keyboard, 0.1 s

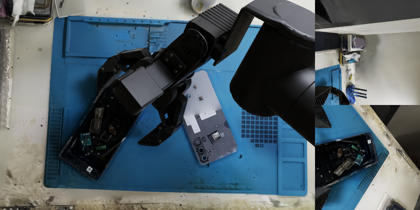R -29 708 62, -50 78 -39, -62 -1 78, 105. L -227 499 -46, 12 27 95, 99 -3 -12, 108. Camera 709, 6 99 11, 100 -6 0

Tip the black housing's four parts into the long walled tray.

R> d7 r1 s2 k1 e2 j2 x7
